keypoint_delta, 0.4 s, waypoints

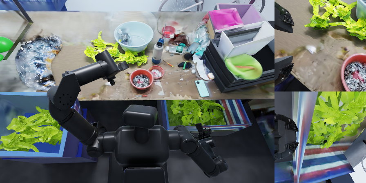R 697 1368 364, 57 62 54, 73 -69 1, 0. L -191 856 598, -20 87 44, 50 48 -72, 59. Camera 1073, 2 87 49, 100 -2 0

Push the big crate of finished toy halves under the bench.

R496484526495495512501489510 L500500500498498503502502497
